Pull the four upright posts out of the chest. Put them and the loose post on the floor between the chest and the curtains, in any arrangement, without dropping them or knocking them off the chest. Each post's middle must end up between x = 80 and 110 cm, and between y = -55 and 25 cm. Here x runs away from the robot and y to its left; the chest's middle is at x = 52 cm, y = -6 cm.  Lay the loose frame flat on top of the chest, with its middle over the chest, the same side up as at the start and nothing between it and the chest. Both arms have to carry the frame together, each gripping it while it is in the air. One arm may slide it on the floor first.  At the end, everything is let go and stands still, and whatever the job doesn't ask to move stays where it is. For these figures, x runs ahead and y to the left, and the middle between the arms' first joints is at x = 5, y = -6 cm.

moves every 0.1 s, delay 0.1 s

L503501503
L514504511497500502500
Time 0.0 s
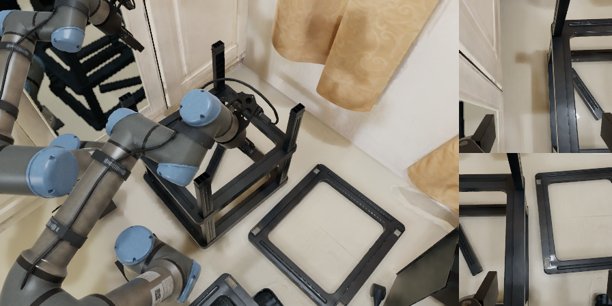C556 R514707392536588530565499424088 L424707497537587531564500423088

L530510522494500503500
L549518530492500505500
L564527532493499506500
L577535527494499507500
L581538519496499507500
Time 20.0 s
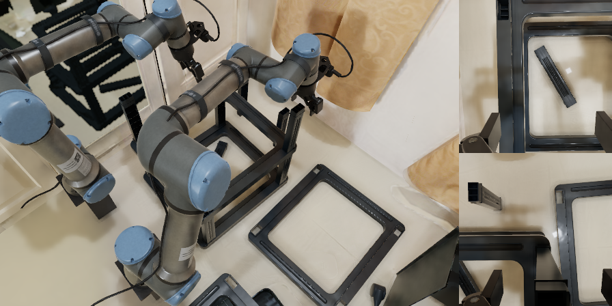C556 R561745453515598514565500424081 L468734487515598514565500424080

R491506492
R497501498
hold
hold
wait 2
R499501501500500500460
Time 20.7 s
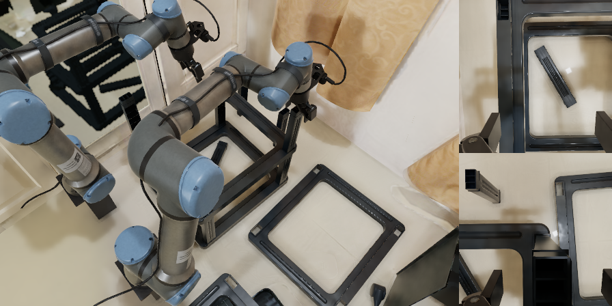C556 R560746452515598514565500424081 L468734487515598514565500424080

R499501502500500500460
R499500502500500500460
R500499501500500500460
R500499501500500500460
R500499501500500500460
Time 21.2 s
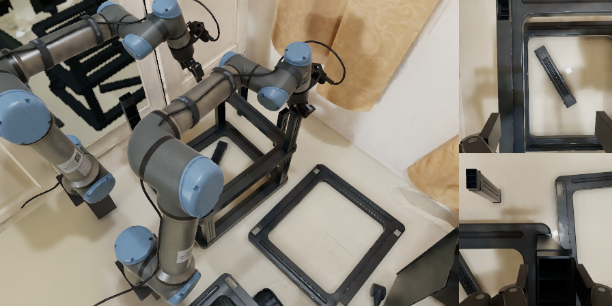C556 R559746452515598514565500424027 L468734487515598514565500424080

R500500500500500500473
R500500500500500500474
R500498500500500500474
R500497500
R500495500
R500493500
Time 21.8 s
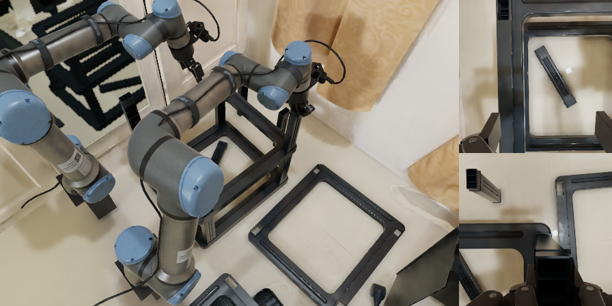C556 R559746452515598514565500424027 L468734487515598514565500424080

R500490500
R500488500
R500485500
R500482500
R500486500
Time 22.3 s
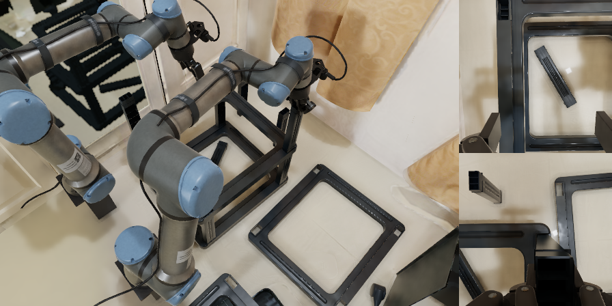C556 R559740453515598514565500424027 L468734487515598514565500424080

R500493500
hold
hold
R502498505
R508494517
R516492535
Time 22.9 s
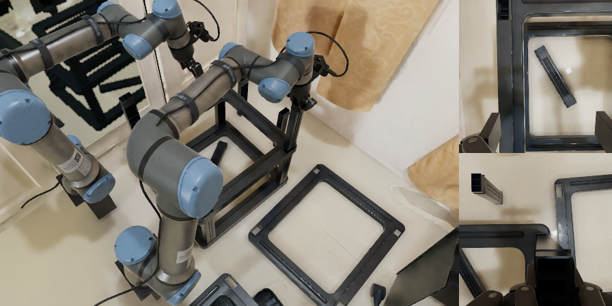C556 R560738454516598514565500424027 L468734487515598514565500424080

R521492549
R523493556
R522495556
R519499552
R514502542
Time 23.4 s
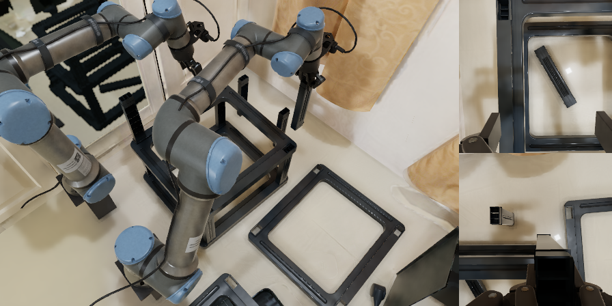C556 R570734480516598514565500424027 L468734487515598514565500424080

R508503527
R504503512
R501503503
R501503500
R500503500
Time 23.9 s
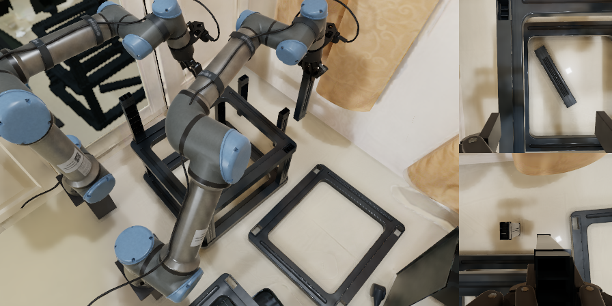C556 R572734485516598514565500424027 L468734487515598514565500424080

R500503500
R500502500
hold
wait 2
R502509503
R507534510
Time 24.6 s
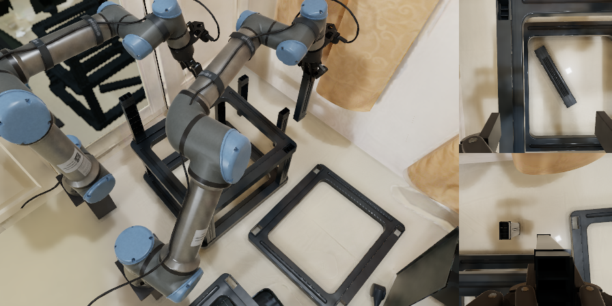C556 R572736485516598514565500424027 L468734487515598514565500424080

R512569518
R515602521
R514623519
R509633512
R504631504
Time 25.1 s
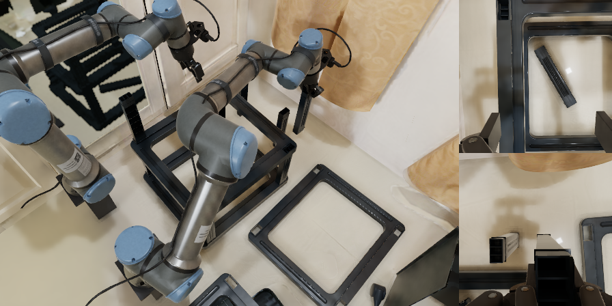C556 R578785493516598514565500424027 L468734487515598514565500424080

R499618496
R496594492
R496561492
R498527495
R501507498
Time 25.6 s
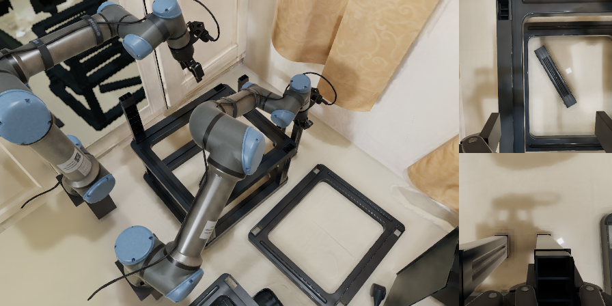C556 R576817491515598514565500424027 L468734487515598514565500424080

hold
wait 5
L493499499
L476496499
L451494496
L430493491
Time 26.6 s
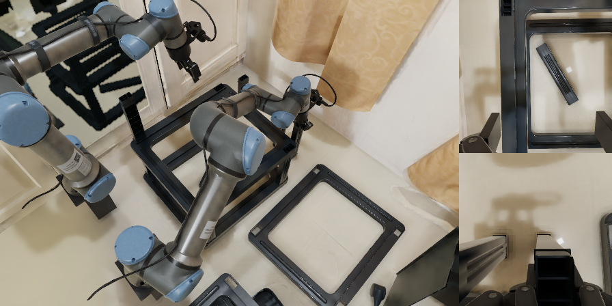C556 R577817491515598514565500424027 L461734487515598513565500424080

L418498483
L415504475
L419512468
L428519464
L442525464
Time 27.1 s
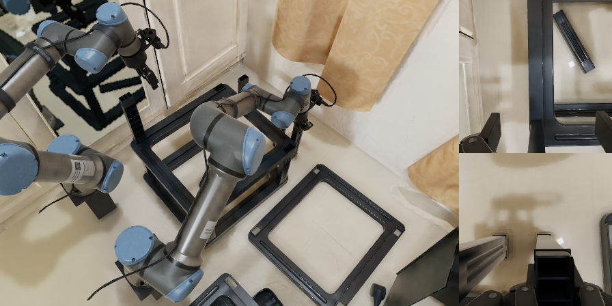C556 R577817491515598514565500424027 L422738474515598513565500424080

L456527467
L471524474
L483516484
L494507493
L498502498
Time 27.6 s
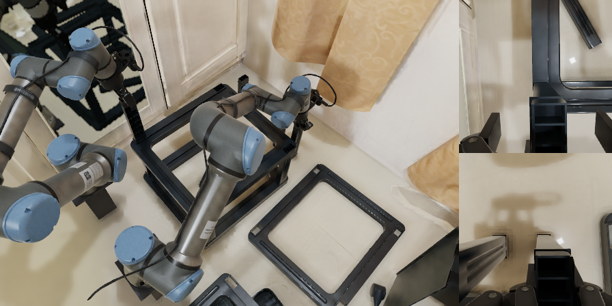C556 R577817491515598514565500424027 L411746465515598514565500424080

hold
hold
hold
hold
L500500500500500500460
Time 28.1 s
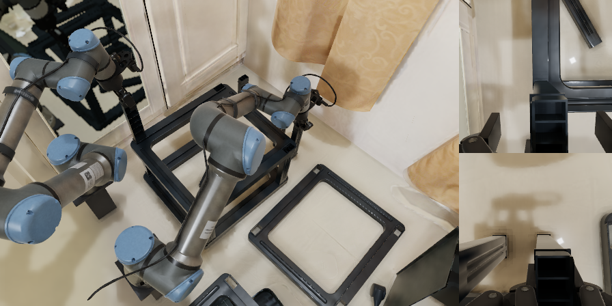C556 R577817491515598514565500424027 L411746465515598514565500424080

L500499500500500500460
L500499500500500500460
L500499500500500500460
L500499500500500500460
L500499500500500500464
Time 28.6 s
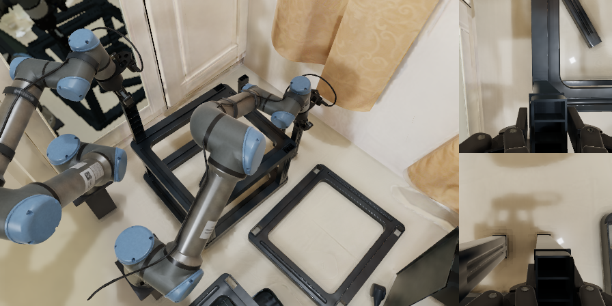C556 R577817491515598514565500424027 L411746465515598513565500424027

L500499500500500500473
L500499501500500500473
L500498501500500500473
L500497500
L500495500
L500494500
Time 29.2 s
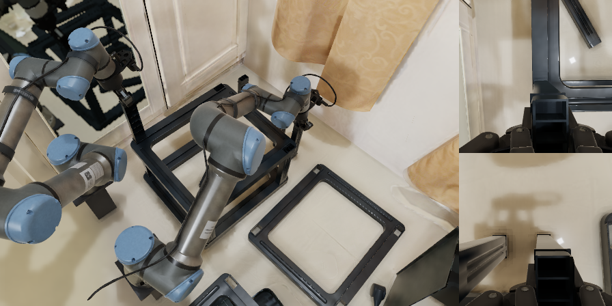C556 R577817491515598514565500424027 L411744465515598514565500424027

L500492500
L500490500
L500486500
L500483500
L500488500
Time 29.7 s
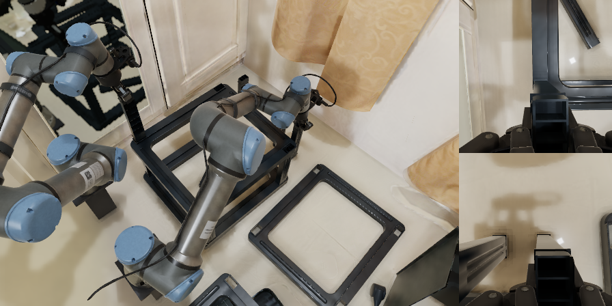C556 R577817491515598514565500424027 L411739465515598514565500424027

L500495500
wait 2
L501499502
L504492508
L509482517
L514471527
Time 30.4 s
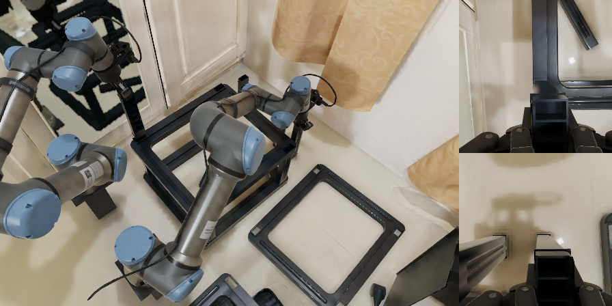C556 R577817491515598514565500424027 L413734469516598513565500424027

L521465536
L528461546
L538461555
L547463563
L558469568
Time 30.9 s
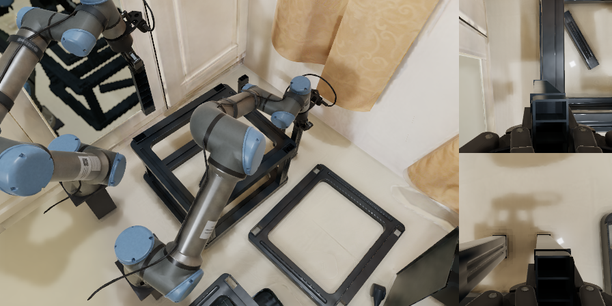C556 R577817491515598514565500424027 L427719489516598513565500424027

L568477571
L580486572
L589497569
L596509564
L600520557
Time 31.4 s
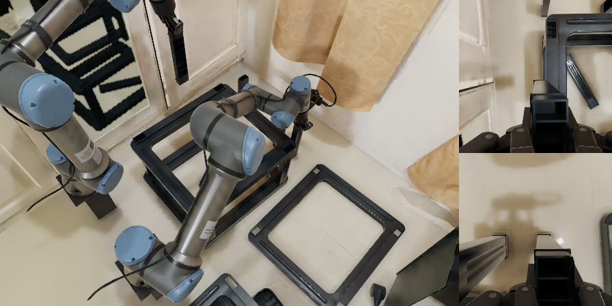C556 R577817491515598514565500424027 L463713520515598513565500424027

L602529549
L600537539
L595542528
L586545519
L575542512
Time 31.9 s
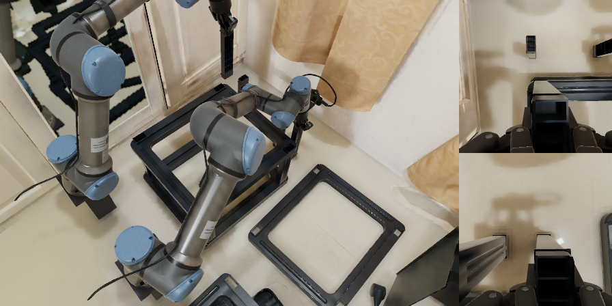C556 R577817491515598514565500424027 L507730537515598513565500424027

L561537507
L546530503
L528519501
L512509500
L503502501
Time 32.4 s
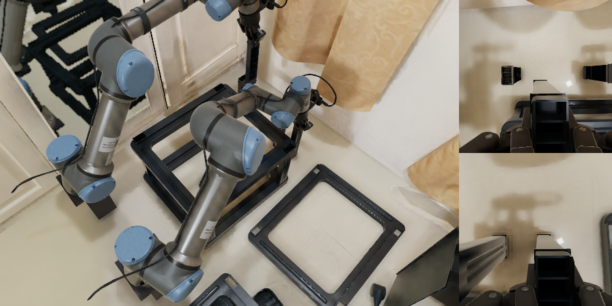C556 R577817491515598514565500424027 L526742539515598513565500424027

hold
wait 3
L502510502
L509537507
L516575513
L520610514
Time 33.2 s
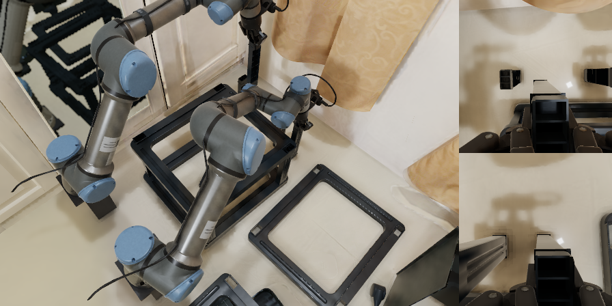C556 R577817491515598514565500424027 L529758542516598514565500424027

L518630511
L512635504
L504625498
L498602493
L497567493
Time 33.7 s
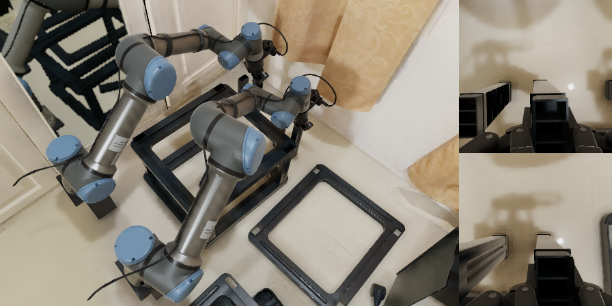C556 R577817491515598514565500424027 L533812543515598513565500424027

L498531496
L500508498
hold
hold
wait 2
R500500500500500500540 L500501500500500500540
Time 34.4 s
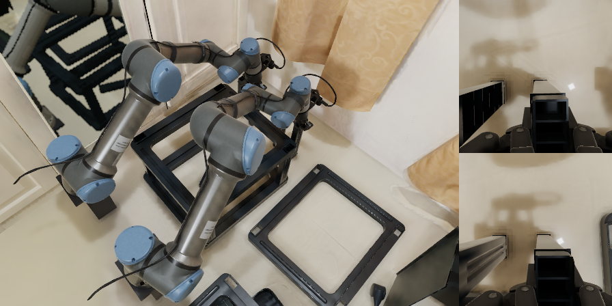C556 R577817491515598514565500424027 L533816542515598513565500424027

R500499500500500500540 L500500500500500500540
R500491500500500500540 L500492500500500500540
R500484500500500500540 L500484500500500500540
R500464501500500500540 L500465500500500499538
R500450501500500499527 L501449501501500499526
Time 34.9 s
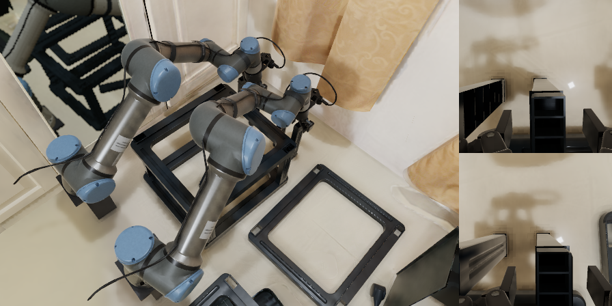C556 R576810490515598513565500424079 L532810542515598513565500424081

R504438493500500499515 L501438494501500499513
R507436485 L501434488
R513439472 L501438475500501500500
R516443464 L501443468
R519448456 L502448462
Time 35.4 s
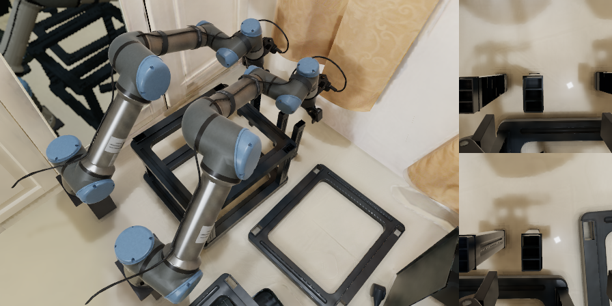C556 R580786482516598513565499424087 L533787534515598513565500424088

R518451454 L501450460500501500500
R519452453 L501451460
R519452454500500501500 L501451460501502500500
R519452454 L501452460
R519451454 L501451459501502501500
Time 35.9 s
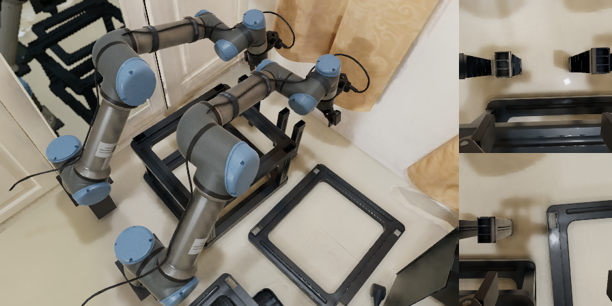C556 R590764459515598513565500424087 L533764514515598513563501422088

R519451454 L501451459
R520451454 L502450460
R520451454 L501450460500501500500
R520451454 L501450460
R519451454 L501451460
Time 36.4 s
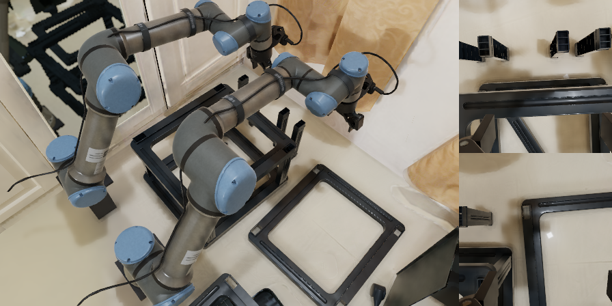C556 R599743438515598513565500424087 L534743496514598513562502421088

R519451454500499500500 L501451459500501500500
R518452454 L501451460
R519452455 L501451460500502500500
R516461462 L500459467
R513468469 L500466472
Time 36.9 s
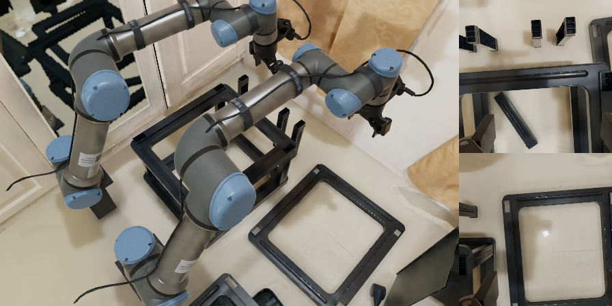C556 R607724420515598513566500425087 L534725480513598512560502420088

R506485484 L500480486
R503493493 L500489494
L499496500
L499497500
L499497500
L499497500
L499498500
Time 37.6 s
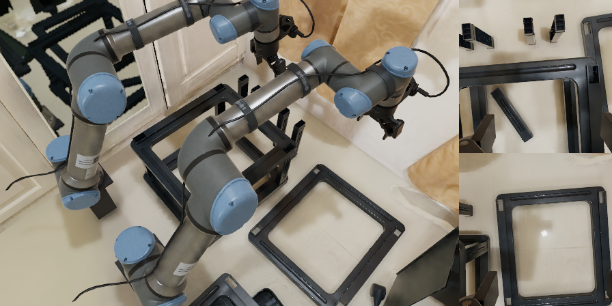C556 R608720416515598513566500425087 L534720476514598512560502420088

hold
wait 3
L506509496501503501500
L520533481501510504500
L539571458501521509500
L553611431500531514500
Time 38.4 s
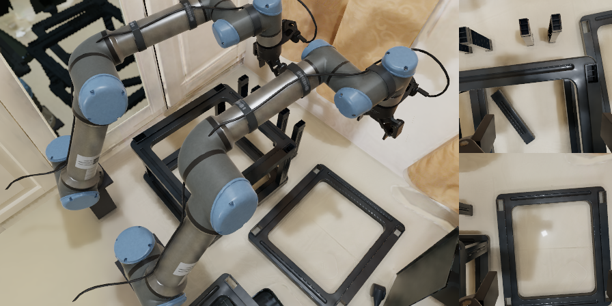C556 R608720416515598513566500425087 L540730471511599512551505414088

L537582448500523510500
L536600432500528512500
L532625411501535514500
L527614418501531513500
L512619412501532513500
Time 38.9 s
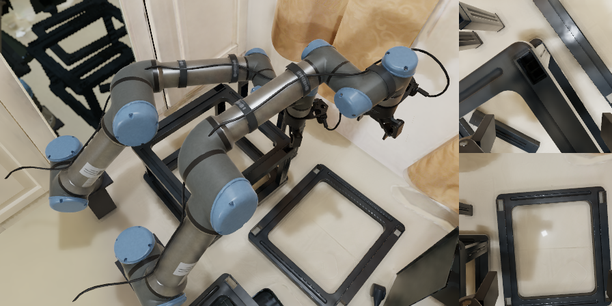C556 R608720416515598513566500425087 L557781435496599511501511401088

L498637399501536516500
L497623408500532515500
L482616415500530514500
L470617416500531513500
L471604425501528512500
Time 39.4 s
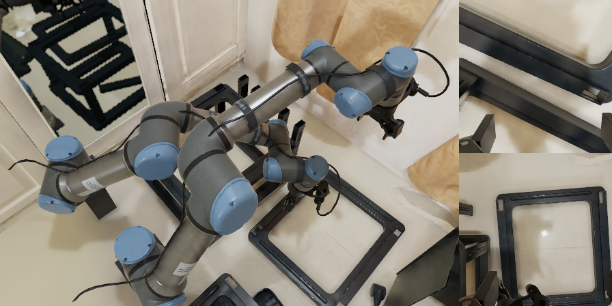C556 R608720416515598513566500425087 L553833396482597517452507412088

L467586441501523510500
L468571453501519509500
L466572452500519509500
L483533480500508504500
L495510495
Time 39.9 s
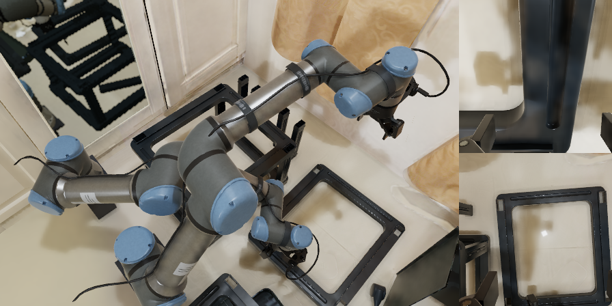C556 R608720416515598513566500425087 L540863375476594524429500430088

L498503499
hold
hold
L499502499
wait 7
R506508499
R523531498499500501500
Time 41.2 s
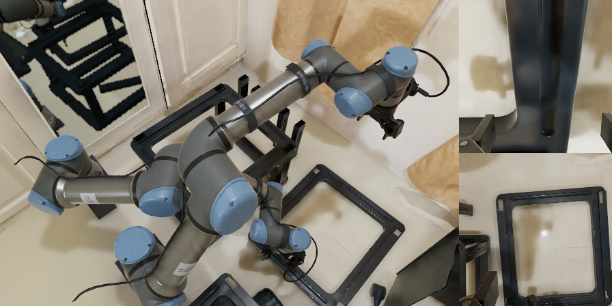C556 R608721416514598513566500425087 L540864375476594524429500430088

R547565493498499501500
R568601485497499502500
R579632474496498503500
R553593480497499502500
R551609471497499502500
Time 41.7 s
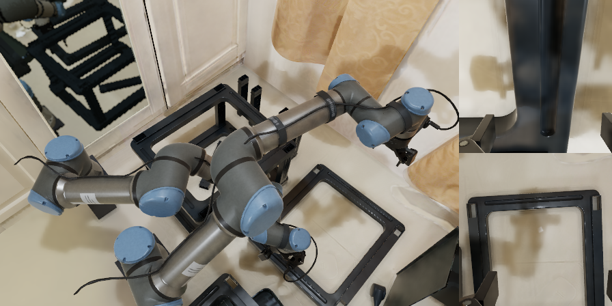C556 R636765409511599509568499426087 L540864375476594524429500430088

R550632459497499502500
R544617462498499502500
R533621456498499503500
R526631449498499503500
R521618453498499503500
